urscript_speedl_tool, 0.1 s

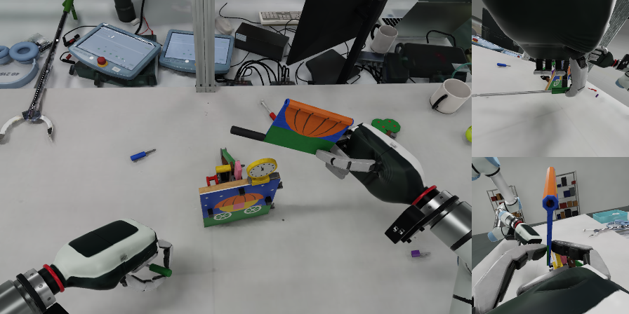R 172 470 316, -100 -7 -5, -6 19 98, 4, tips 22 116 198, 29 134 200, 11 102 144, -14 105 142, -31 108 141. L -116 677 130, 57 80 -18, 32 -2 95, 14, tips -28 104 208, -30 133 209, -15 98 148, 10 103 143, 26 109 141. Camera 804, 4 85 52, 100 -4 0

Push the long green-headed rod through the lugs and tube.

speedl(in_tool([-0.273, -0.025, -0.004, 0.17, -0.43, 0.52]), a=5) # right
rq_move(255) # right
set_thumb([0.000, 0.000, 0.000]) # right
set_index([0.000, 0.000, 0.000]) # right
set_middle([0.000, 0.000, 0.000]) # right
set_ring([0.000, 0.000, 0.000]) # right
set_little([0.000, 0.000, 0.000]) # right
speedl(in_tool([-0.255, 0.098, 0.061, 0.08, -0.57, 0.28]), a=5) # left
rq_move(255) # left
set_thumb([0.000, 0.000, 0.000]) # left
set_index([0.000, 0.000, 0.000]) # left
set_middle([0.000, 0.000, 0.000]) # left
set_ring([0.000, 0.000, 0.000]) # left
set_little([0.000, 0.000, 0.000]) # left
